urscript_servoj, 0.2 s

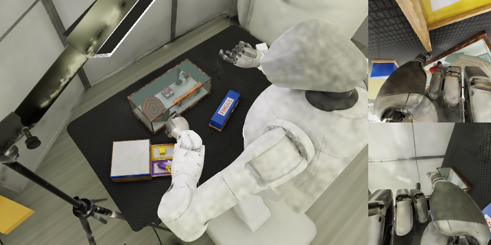R joints 6 -31 79 110 135 -31 1, 496 -143 233, 99 7 -11, -1 -78 -62, 34, tips -42 -76 200, -38 -116 199, -18 -77 99, 1 -78 93, 19 -85 82. L joints 31 -64 22 108 -137 -9 -32, 421 201 36, 43 -12 -90, 90 -3 43, 29, tips -47 79 196, -46 116 197, -21 74 101, -1 77 95, 18 83 84. Camera -48 557 1043, 40 -33 -86, -64 -76 0
servoj([0.1067, -0.5346, 1.3843, 1.9230, 2.3579, -0.5432, 0.0139]) # right
rq_move(163) # right
set_thumb([-0.042, -0.076, 0.200]) # right
set_index([-0.038, -0.116, 0.199]) # right
set_middle([-0.018, -0.077, 0.099]) # right
set_ring([0.001, -0.078, 0.093]) # right
set_little([0.019, -0.085, 0.082]) # right
servoj([0.5365, -1.1111, 0.3880, 1.8782, -2.3914, -0.1629, -0.5574]) # left
rq_move(179) # left
set_thumb([-0.047, 0.079, 0.196]) # left
set_index([-0.046, 0.116, 0.197]) # left
set_middle([-0.021, 0.074, 0.101]) # left
set_ring([-0.001, 0.077, 0.095]) # left
set_little([0.018, 0.083, 0.084]) # left

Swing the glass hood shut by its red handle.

rq_move(159) # right
set_thumb([-0.042, -0.076, 0.199]) # right
set_index([-0.038, -0.115, 0.199]) # right
servoj([0.4870, -1.0971, 0.4380, 1.8701, -2.4134, -0.1566, -0.5429]) # left
rq_move(175) # left
set_thumb([-0.046, 0.080, 0.196]) # left
set_index([-0.045, 0.116, 0.197]) # left
